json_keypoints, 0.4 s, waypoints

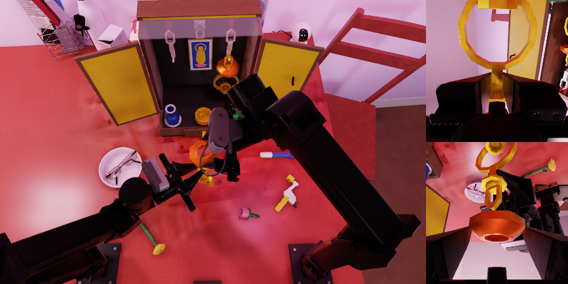R 232 -3 304, -2 63 -77, -100 -2 0, 66. L 233 10 201, 53 -85 -2, 85 53 -1, 14. Camera -5 -4 861, 43 -2 -90, 0 -100 2
{"right": {"points": [234.1, -79.0, 397.0, 275.1, -1.9, 304.1, 189.2, -3.8, 304.4]}, "left": {"points": [169.3, 111.5, 204.1, 247.0, 18.5, 201.1, 218.2, 0.6, 201.4]}}

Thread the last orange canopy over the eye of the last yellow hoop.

{"right": {"points": [235.1, -80.2, 394.5, 255.4, -2.8, 302.3, 210.8, -3.8, 302.5]}, "left": {"points": [168.9, 111.4, 208.0, 239.9, 14.1, 208.4, 222.9, 3.7, 208.5]}}
